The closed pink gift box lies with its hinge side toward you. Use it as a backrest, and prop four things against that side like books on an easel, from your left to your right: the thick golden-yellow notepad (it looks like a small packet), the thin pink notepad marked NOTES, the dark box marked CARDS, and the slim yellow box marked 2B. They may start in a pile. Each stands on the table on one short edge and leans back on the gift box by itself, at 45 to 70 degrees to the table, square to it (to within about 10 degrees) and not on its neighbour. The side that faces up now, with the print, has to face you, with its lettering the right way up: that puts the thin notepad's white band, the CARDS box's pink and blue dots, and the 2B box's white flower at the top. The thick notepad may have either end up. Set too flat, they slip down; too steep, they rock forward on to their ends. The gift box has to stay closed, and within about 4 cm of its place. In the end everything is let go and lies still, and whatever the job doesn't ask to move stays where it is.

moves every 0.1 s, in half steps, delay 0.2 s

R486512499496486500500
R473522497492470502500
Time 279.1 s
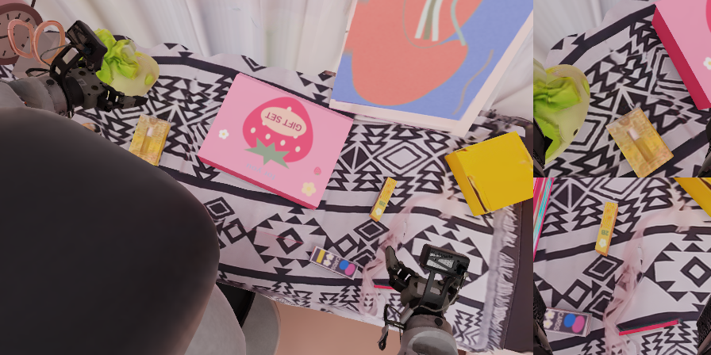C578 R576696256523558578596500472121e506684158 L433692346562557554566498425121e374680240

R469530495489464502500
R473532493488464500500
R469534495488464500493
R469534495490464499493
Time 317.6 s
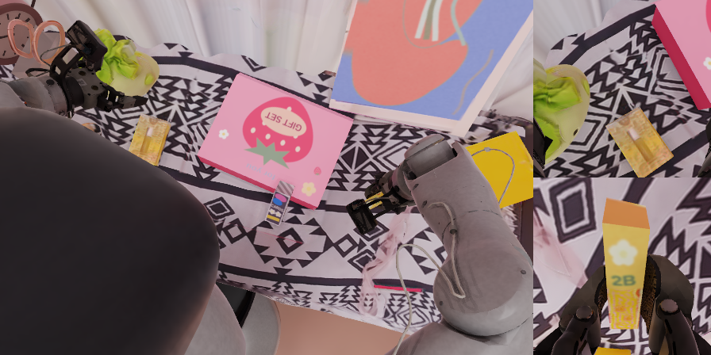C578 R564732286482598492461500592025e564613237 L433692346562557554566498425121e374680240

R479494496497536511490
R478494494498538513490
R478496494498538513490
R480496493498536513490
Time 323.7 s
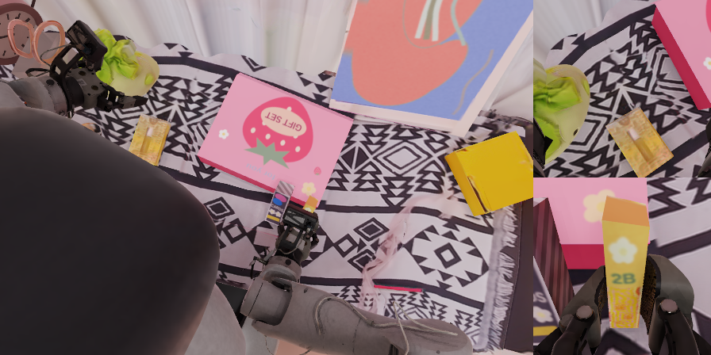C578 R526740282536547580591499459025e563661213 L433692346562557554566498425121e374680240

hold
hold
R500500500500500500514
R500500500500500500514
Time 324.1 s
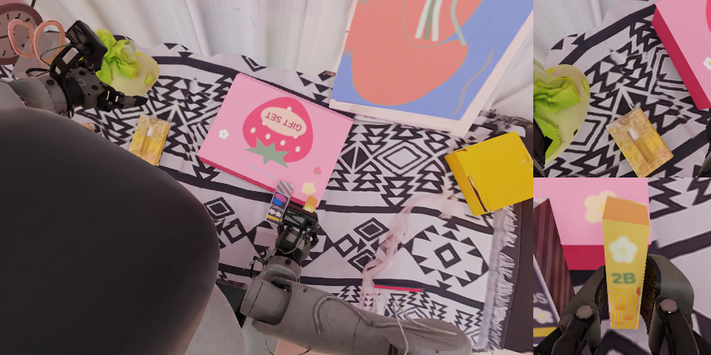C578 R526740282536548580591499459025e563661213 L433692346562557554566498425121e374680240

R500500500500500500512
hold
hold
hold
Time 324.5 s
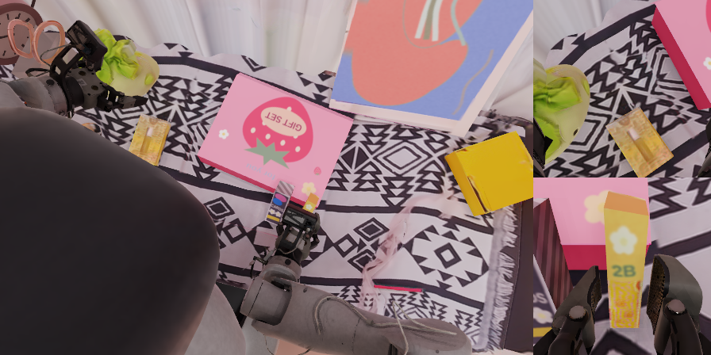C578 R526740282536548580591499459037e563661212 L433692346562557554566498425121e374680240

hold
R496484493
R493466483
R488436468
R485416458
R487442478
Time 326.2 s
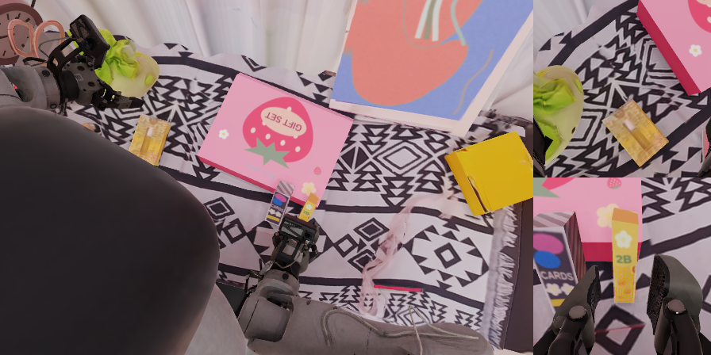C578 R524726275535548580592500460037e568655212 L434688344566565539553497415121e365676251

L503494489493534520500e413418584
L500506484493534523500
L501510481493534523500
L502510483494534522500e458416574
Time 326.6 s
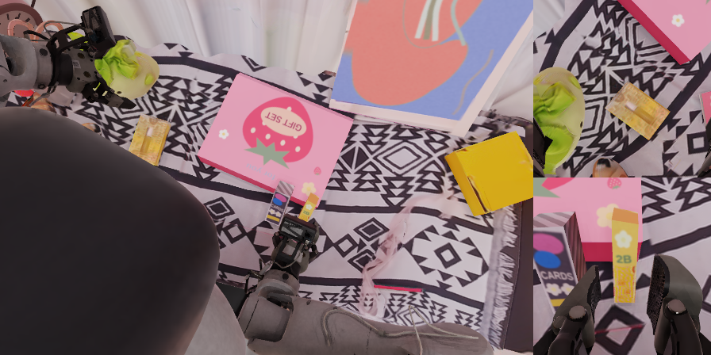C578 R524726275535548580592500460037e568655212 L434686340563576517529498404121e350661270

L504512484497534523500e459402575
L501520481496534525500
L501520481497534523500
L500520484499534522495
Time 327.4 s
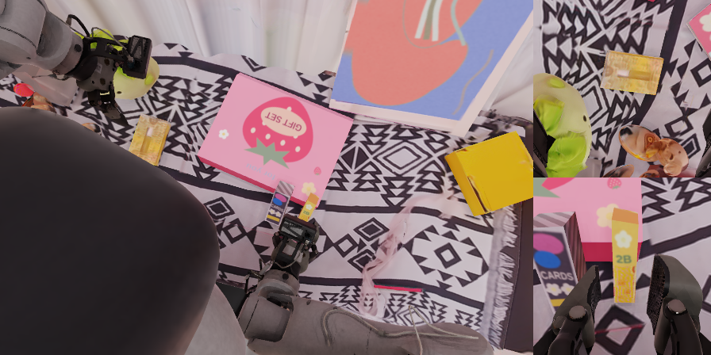C578 R524726275535548580592500460037e568655212 L436693333540591491483498401116e346637294

L505528488506534518500
L505530488505536516500e531522528
L505532488506536515500e527510526
L496538493509534516495
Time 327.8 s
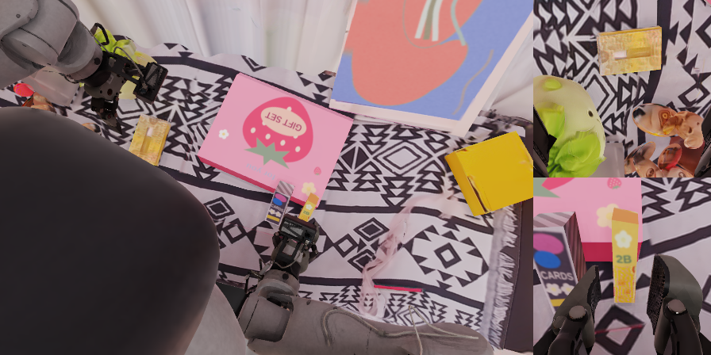C578 R524726275535548580592500460037e568655212 L435699330524596486459497409115e351637300

L496540493507536512495
L494544494507536512495
L479546503511540514500e525386555
L473556505511544514500e536392553
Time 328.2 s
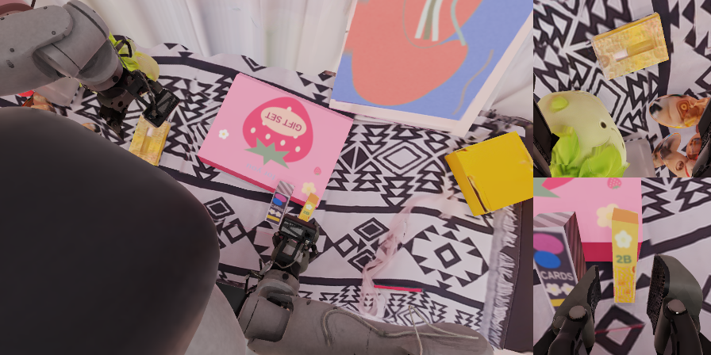C578 R524726275535548580592500460037e568655212 L435707328513598487440497420110e356634306

L466562506514550515500e543406549
L459568510515556517500e544422544
L458570511516558516500e546442538
L459564513516556516495e541464529
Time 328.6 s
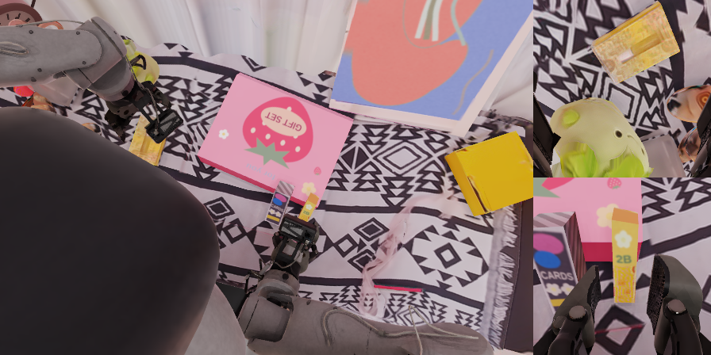C578 R524726275535548580592500460037e568655212 L434715327506599491424499435109e361623313

L470552508513546513495
L486544504512538509500
L491544501513536506500
L492542495512536505500
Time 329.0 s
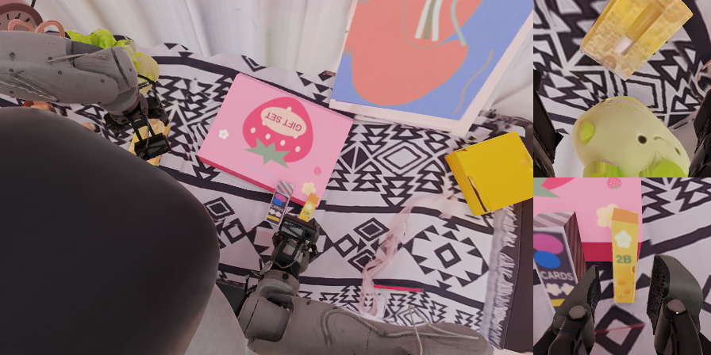C578 R524726275535548580592500460037e568655212 L429726331496600503406497465104e367618318

L491540493512536505500e532488518
L491538493512536505500e537484520
L491532501514538504500
L495520499508522502500
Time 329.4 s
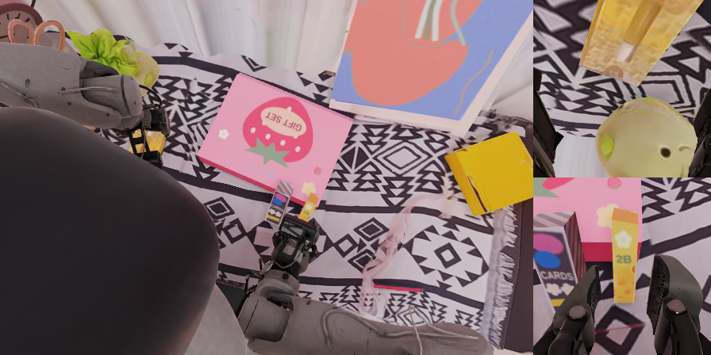C578 R524726275535548580592500460037e568655212 L428735331496599515400497494104e372619321

L494518494505518501500
L499520498510522501500e529490513
L496522493508522502500e534488515
L496510498505514501500
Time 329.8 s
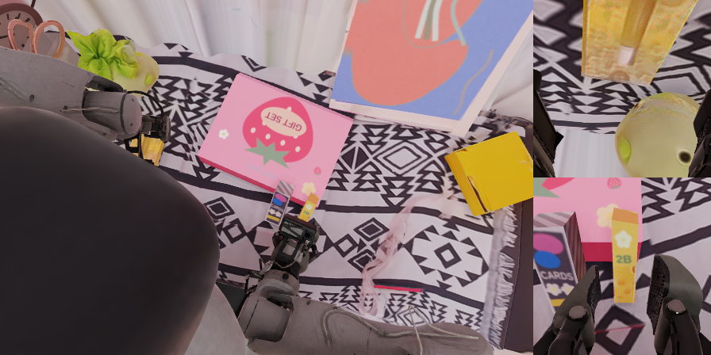C578 R524726275535548580592500460037e568655212 L427739330499598522400497509104e376618322

L496508500504510500500
L499510503506514499500
L499512498507516500500e524494509
L498514497507514500500e527494510
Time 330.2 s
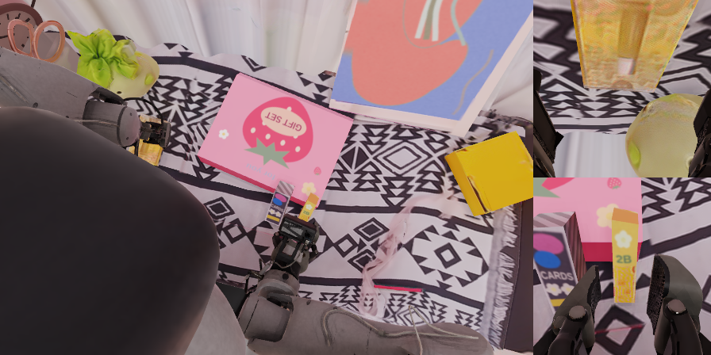C578 R524726275535548580592500460038e568655212 L427740331501597526401497517104e379617324

L497512499507514500500
L497508499503508501500
L496504498
hold
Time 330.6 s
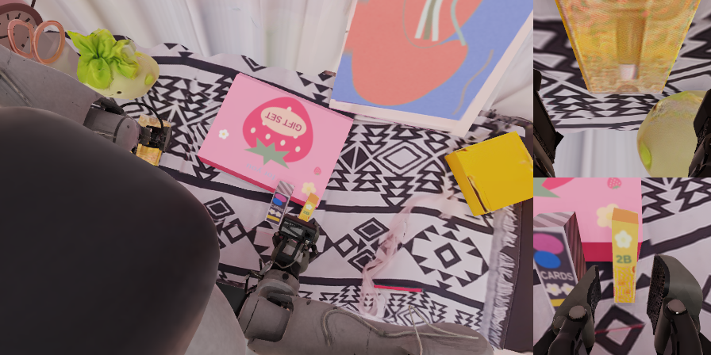C578 R524726275535548580592500460038e568655212 L427743331503596529403496525104e382617325

hold
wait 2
L498518501
L497538502
L496544500
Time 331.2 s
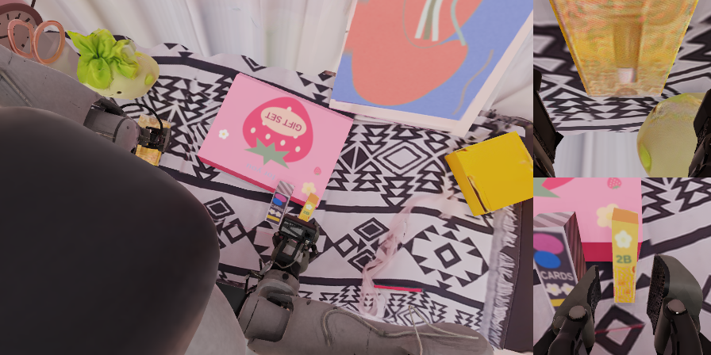C578 R524726275535548580592500460038e568655212 L427744331503596529403496525104e383618325

L498540501
L500530500
L500522500
L502512499500498500460
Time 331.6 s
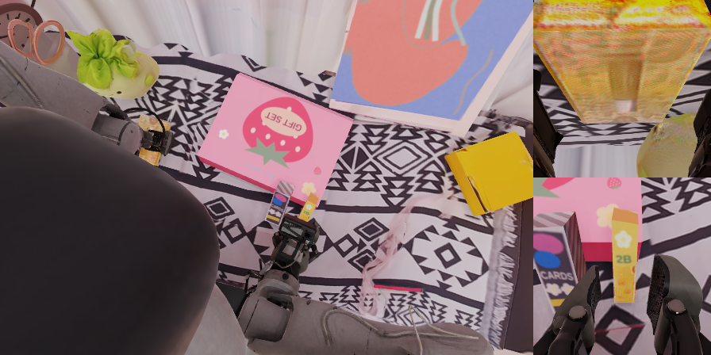C578 R524726275535548580592500460038e568655212 L426752331503596529403495525104e386623326

L502504499500498500460
L502500499500498500460
L501500502502500499460
L501500502502500499460
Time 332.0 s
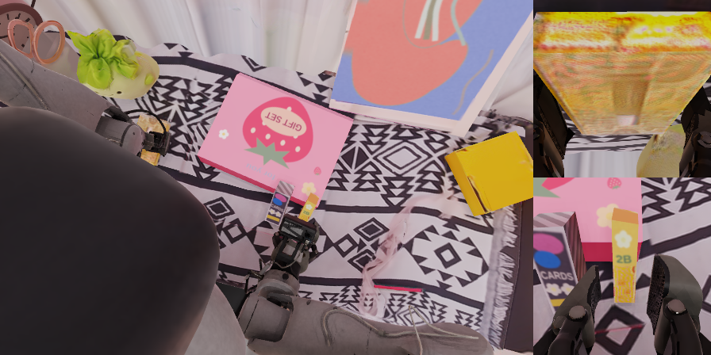C578 R524726275535548580592500460038e568655212 L426753331503596529403495524086e387624326

L502500499500500500460
L500486500
L500470500
L501442502
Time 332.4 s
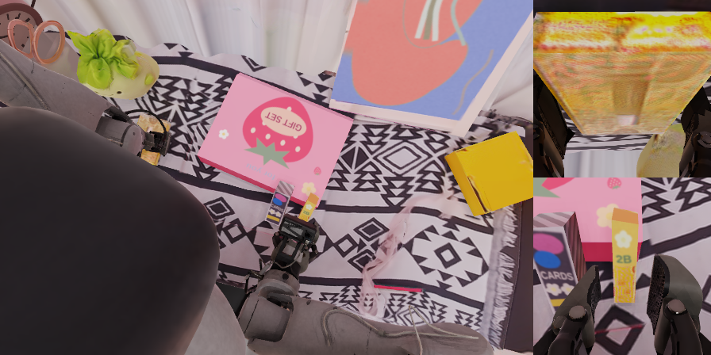C578 R524726275535548580592500460038e568655212 L426751331503596529403495524086e385621326

L500420500
L504446502
L504480502
hold
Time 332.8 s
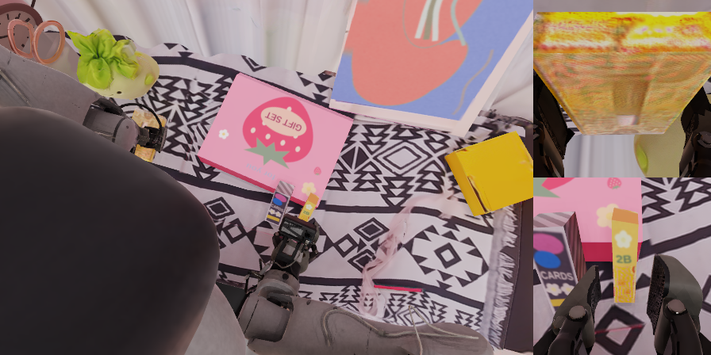C578 R524726275535548580592500460038e568655212 L427741331503596529403496524086e382616325

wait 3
L504492495494484501490
L509482492489468502490
L522478494488464500490
L520480495488464500490e511492503
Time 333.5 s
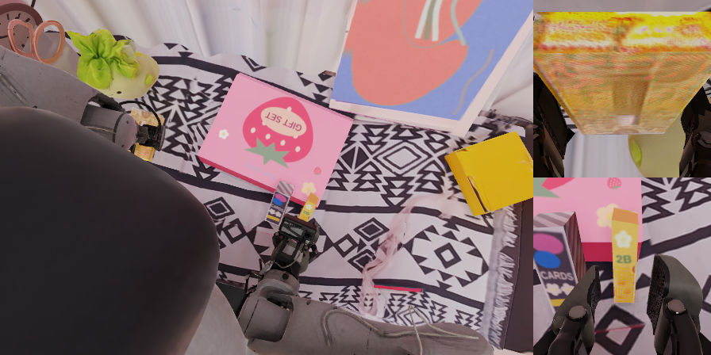C578 R524726275535548580592500460038e568655212 L427739329497597524401495510086e381615325

L520482495489462497490e515488505
L521482497489464497490
L521484497489464497490
L521484497489464497490
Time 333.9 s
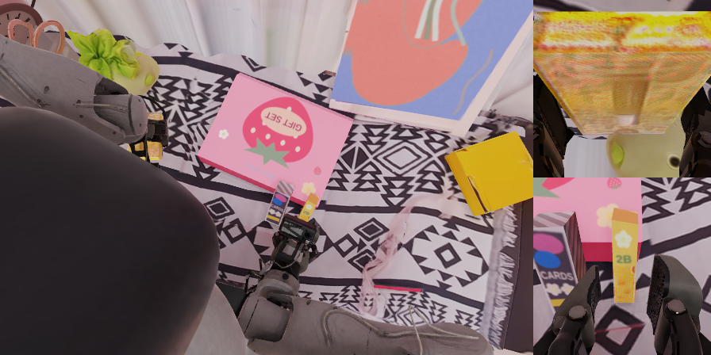C578 R524726275535548580592500460038e568655212 L429736327493599514401495486086e382614325

L519486493489464497490
L518488492488462495490e508490502
L518490492490462494490e505488501
L516490495490464494490
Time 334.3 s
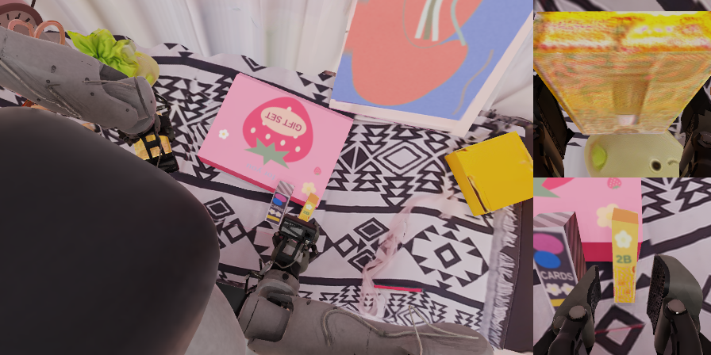C578 R524726275535548580592500460038e568655212 L433733324493600502408495460086e382614325

L517492493490464494490
L519490496490462492490
L518492492490462492490
L517492493490462492490
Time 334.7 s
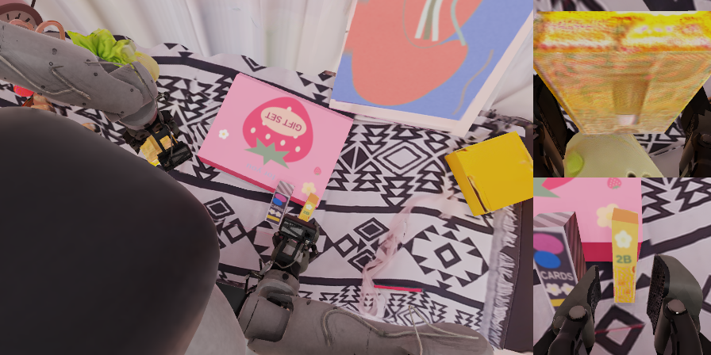C578 R524726275535548580592500460038e568655212 L437731322498600493422494438086e381613324

L517494490492462491490
L518494492492462491490
L518494487491464489490
L519494489493464488490
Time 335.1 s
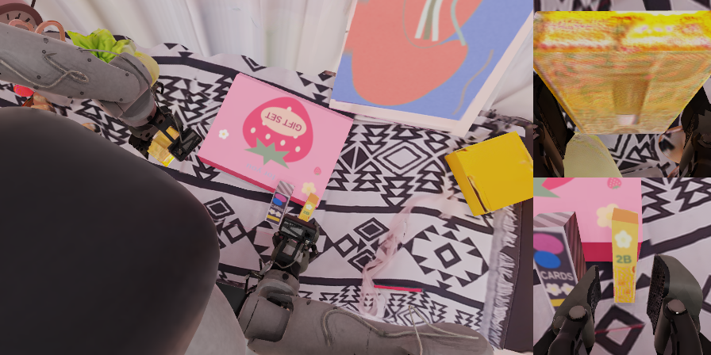C578 R524726275535548580592500460038e568655212 L440730321508599488441494419086e377614323

L516494488493462488490
L518494487493462488490
L518494487493464488490e467520483
L520494486495464487490e467520483
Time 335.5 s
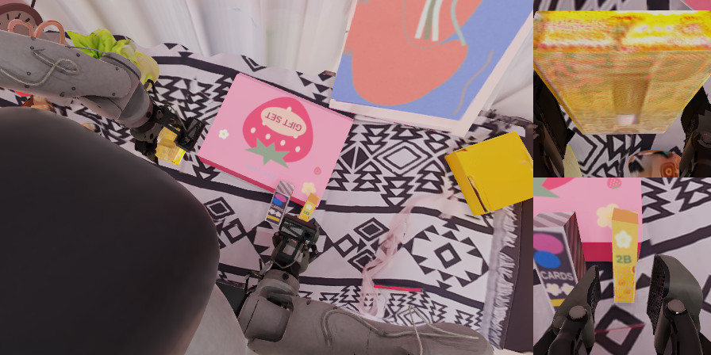C578 R524726275535548580592500460038e568655212 L444728319520597487465495407086e372615321

L518496487497462488490
L519494484496464486490
L520494483496464486490
L520496486497462488490
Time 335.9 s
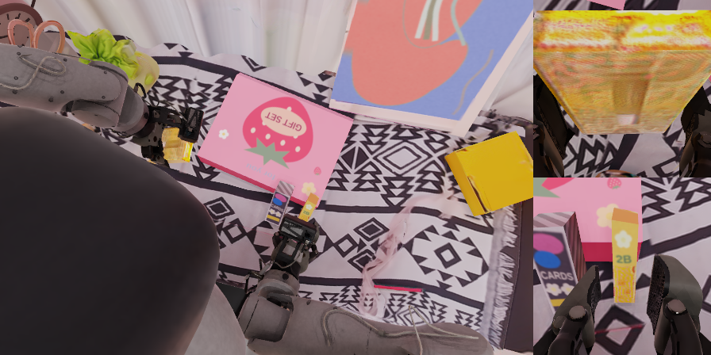C578 R524726275535548580592500460038e568655212 L449727317533594493494495400086e366618317

L519496484499464487490
L519496484499464487490
L518496483499464487490
L520498483501464486490e489524490
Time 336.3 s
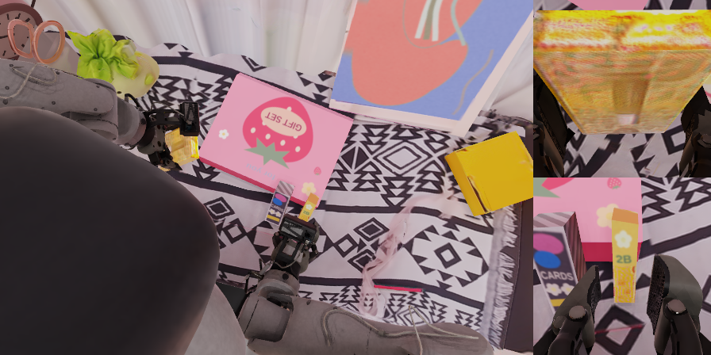C578 R524726275535548580592500460038e568655212 L452726315542591502518494402086e363620315

L520500483502464487490e493528492
L519502482502464487490
L521502481504466486490
L520504479504466486490
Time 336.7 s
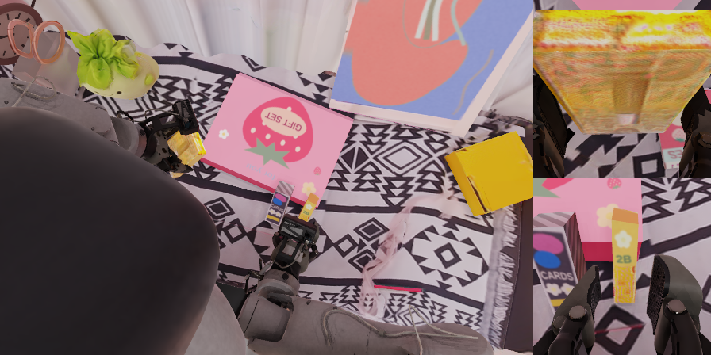C578 R524726275535548580592500460038e568655212 L456726314548586518543494410086e362625314

L522506478503466489490
L525508479504466491490
L526510478506466490490
L524514477507464489490
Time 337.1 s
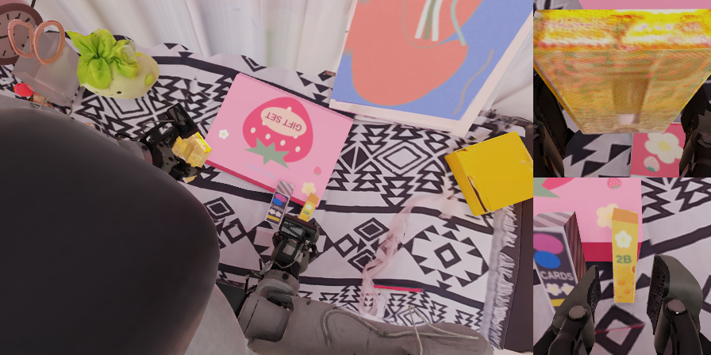C578 R524726275535548580592500460038e568655212 L460726312547580537567494426086e368634316

L524524477507464489490
L521526485511464496490
L516518495513474499490e616522532
L510520497512478500490e583532511
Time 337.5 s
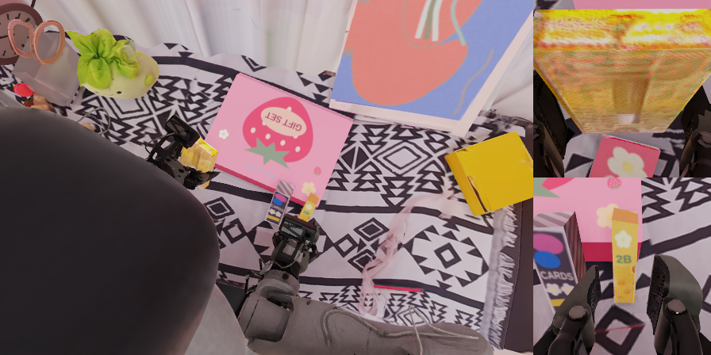C578 R524726275535548580592500460038e568655212 L464729309545576547580489441086e379642318

L510518494507486500490
L508518490504490500490
L509514492503492498490
L507514491501492497490e534512499
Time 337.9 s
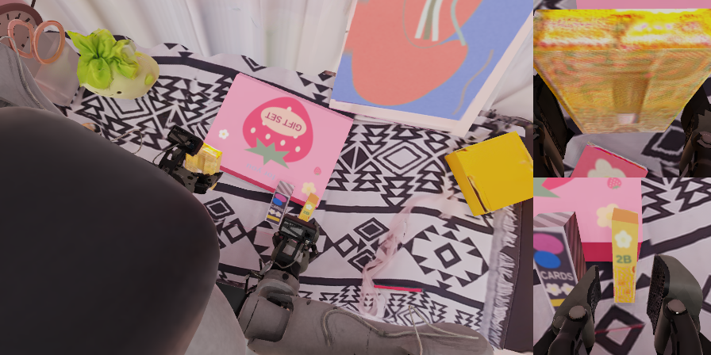C578 R524726275535548580592500460038e568655212 L466732309539572557587493450086e392647320

L507512496501492497490e540504504
L509508499504494500490
L508510498503492501490
L505508492
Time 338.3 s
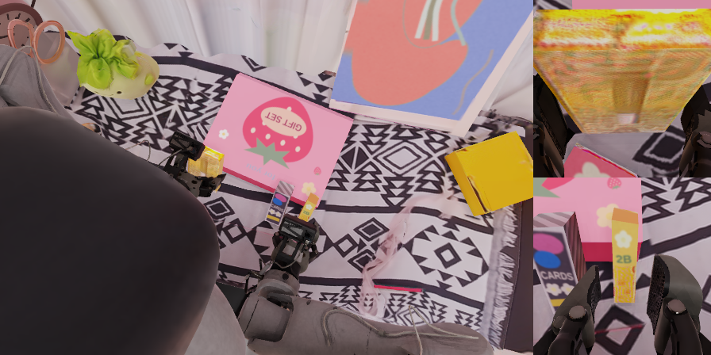C578 R524726275535548580592500460038e568655212 L467735308536571561590493456086e396651319

L502502496e514496504
Le513492506
hold
hold
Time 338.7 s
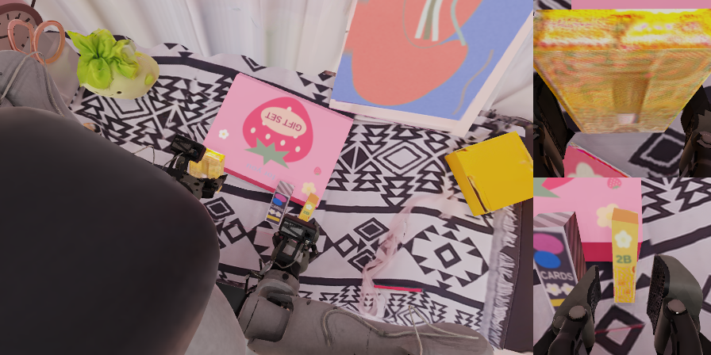C578 R524726275535548580592500460038e568655212 L467735308535571562590493458086e398652319

hold
L503506501502502499490
L504510502503500501490
L499510503
L501508502503500501490e529490506
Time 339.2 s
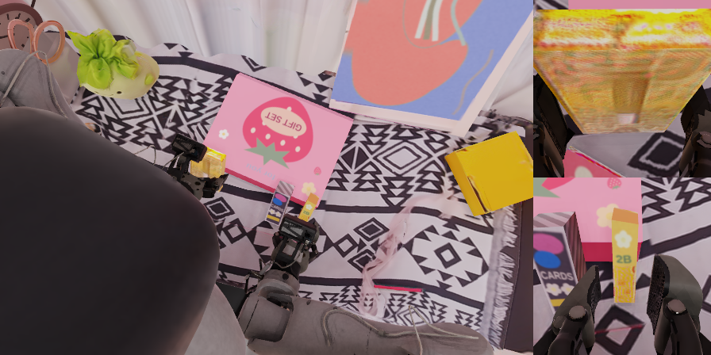C578 R524726275535548580592500460038e568655212 L468736308535570562590493457086e400651319

L502508503e536488509
L503508505
L501510506
L499510503
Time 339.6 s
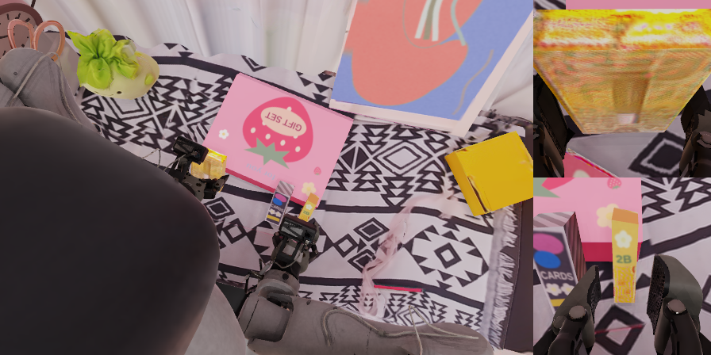C578 R524726275535548580592500460038e568655212 L468738308535569563590494457086e404651320

L498510501503500501490e525494504
L499512498e530494503
L504510502
L500510504
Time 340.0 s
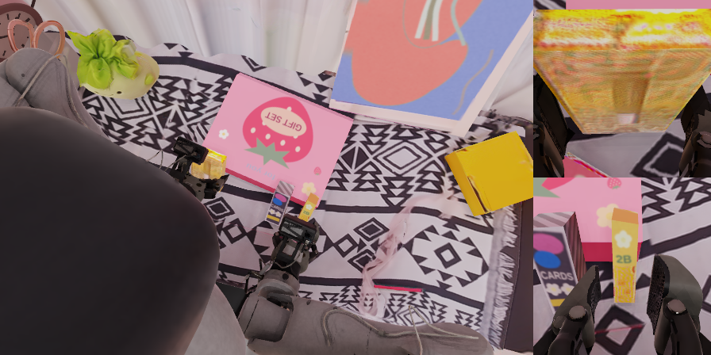C578 R524726275535548580592500460038e568655212 L468740308535569564590494457086e406651320

L499510503
L497512499
L500500500
L500500500500500500490
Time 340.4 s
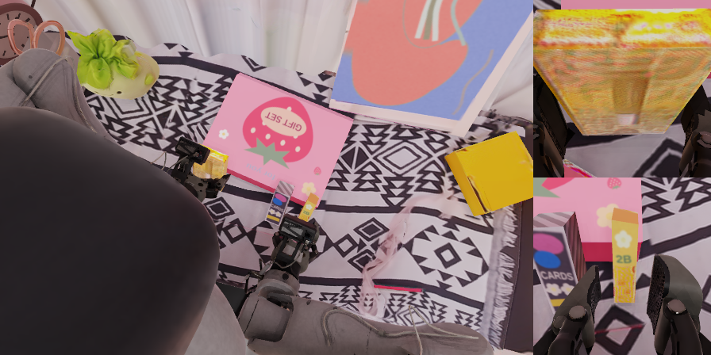C578 R524726275535548580592500460038e568655212 L469741309535568565590494457086e408651320

hold
hold
L500500500500500500514
L500500500500500500510
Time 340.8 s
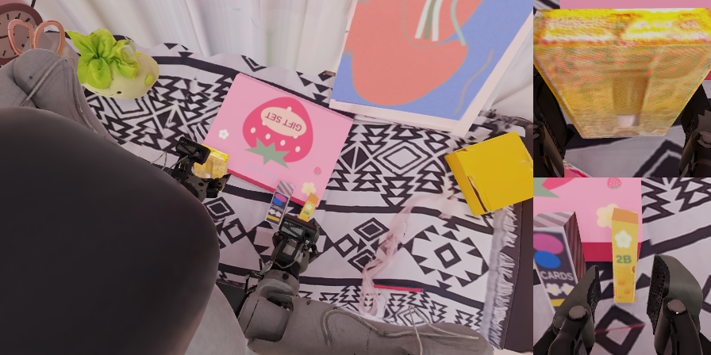C578 R524726275535548580592500460038e568655212 L469741309535568564590494457086e408651319

L500500500500500500508
hold
hold
hold
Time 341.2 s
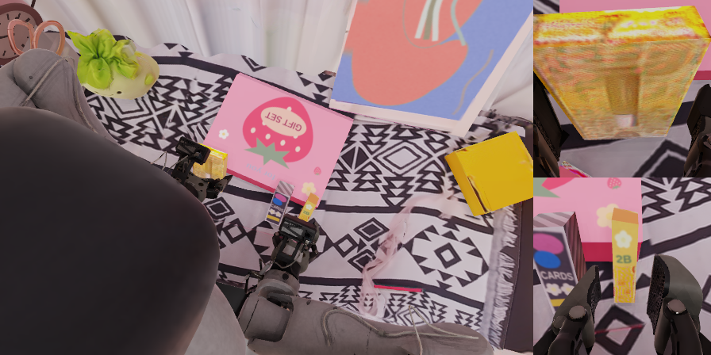C578 R524726275535548580592500460038e568655212 L469741309535568564590494457095e408650320

L498482501
L498462501
L501428502
L504402502
L505434501e444492503
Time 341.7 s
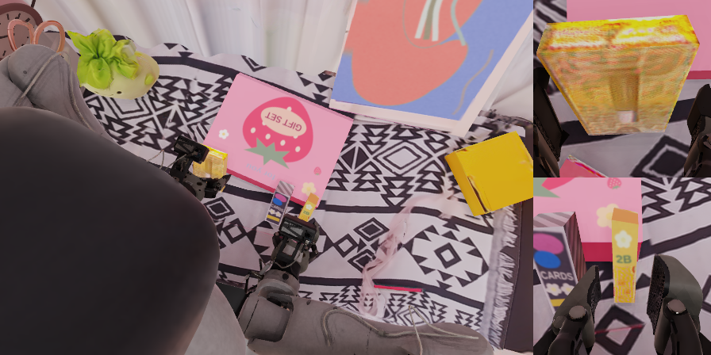C578 R524726275535548580592500460038e568655212 L468734309535568564590495457095e405649320

L499478503
L495502496e504496502
Le514486508
Le517484509
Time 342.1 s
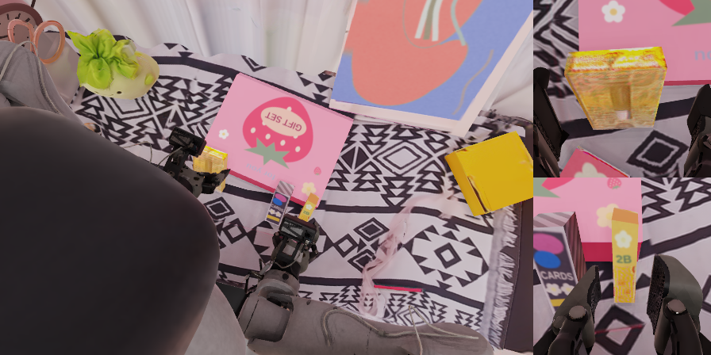C578 R524726275535548580592500460038e568655212 L469725309535568564590494457095e397648321

Le516486507
Le516486507
R521488492505496497500 L484510484492512507500e492480510
R543476482511494496500 L467522468486526511500e493450520
R564476474515492494500 L457526467487530513500
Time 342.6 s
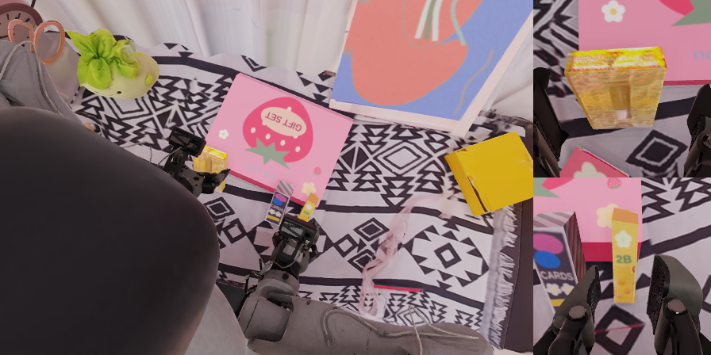C578 R524725275534546582592501461038e569653210 L468726307537570561589494454095e397646322

R570478473514490492500e533450441 L457528470488528514500
R557486478509492492500e526466441 L468522477491520512500
R548472472512504493500 L464524475493520511507e539460514
R535452468518508492500 L460532463491524512507e552462513
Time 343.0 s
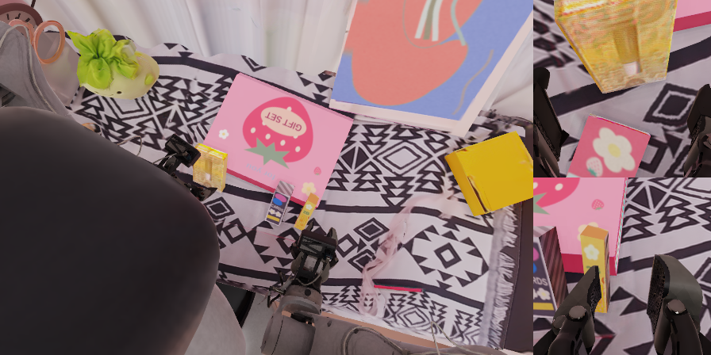C578 R535721270530537588595500468038e574646203 L460732301540579547579496439095e398637325

R522460471513508495500 L462528471494522513505
R521466469513508495500e499506424 L464526470493520511500
R520460472517508493500e495510417 L464526466491520512500
R525470464513512495500 L463526468494520513500e553484499
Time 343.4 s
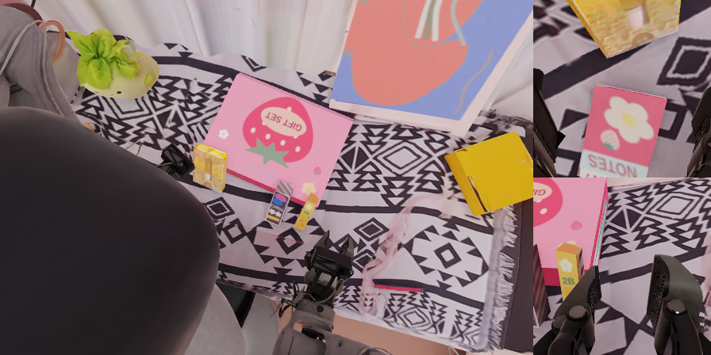C578 R540711266534523591594500465038e575644193 L453738294540584536569497428102e406632326

R513484478506506499500 L481514483497512506500e550486498
R502496492 L485512490499510505500
R501500497e493506472 L484514489499510505500
Re491508466 L483516487497510506500
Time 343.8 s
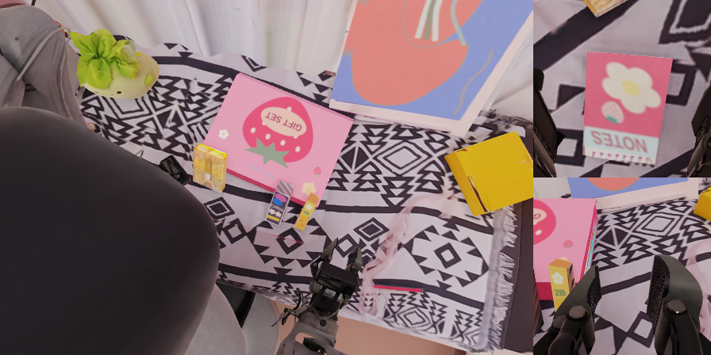C578 R542707262539517591592500461038e574645183 L448742288538588528561499421102e413630326

R506504494 L486514488497508506500e534498494
R501502497 L489512493499506505500e535498493
L492508495501506502500
Re491508473 L494506497501506502500
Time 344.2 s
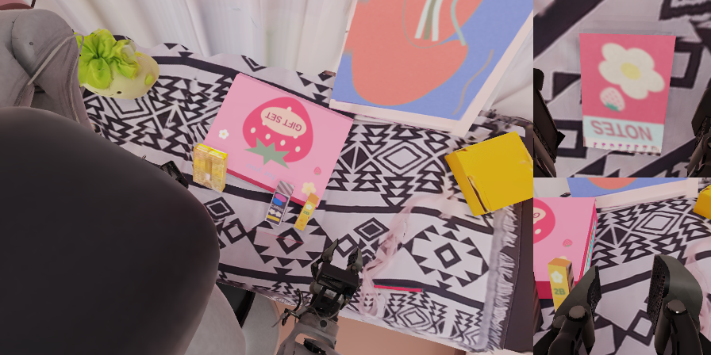C578 R543707261539518590592500460038e573646180 L445744286535590524557499418102e417630326

Re491508468 L491508493499506503500
R506504494 L492508495
L492508495498504504500e522498494
L495506496e525496495
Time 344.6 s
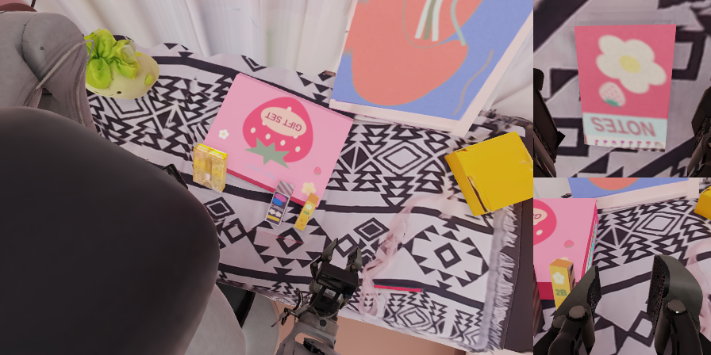C578 R543707261539518590592500460038e573646178 L444745285535591523554500416102e420630325

hold
Re494506485
Re495506487
hold
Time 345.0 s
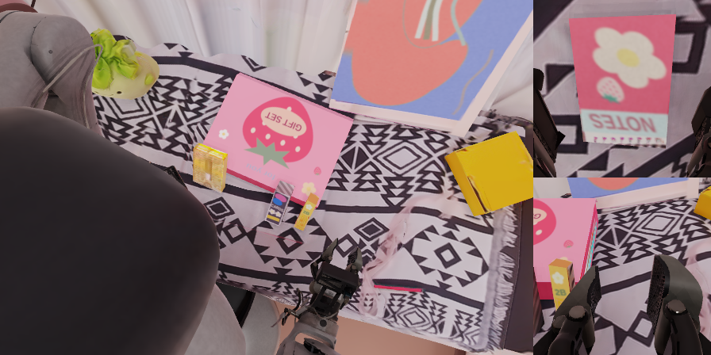C578 R543707262539518591592500461038e573646177 L443746284534592521553500415102e422630325

hold
hold
hold
hold
hold
